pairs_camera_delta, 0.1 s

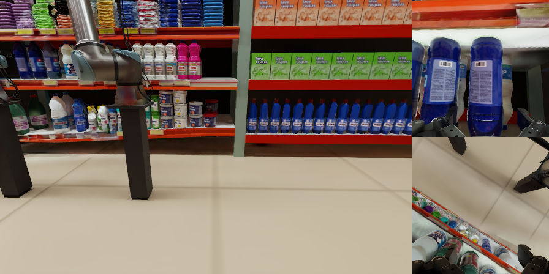R -844 -671 1247, 1 95 30, -86 16 -49, 88. L -1351 -553 1409, 11 -12 99, -99 -2 11, 87. Camera 644, 0 -95 -30

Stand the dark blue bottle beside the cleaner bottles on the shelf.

done
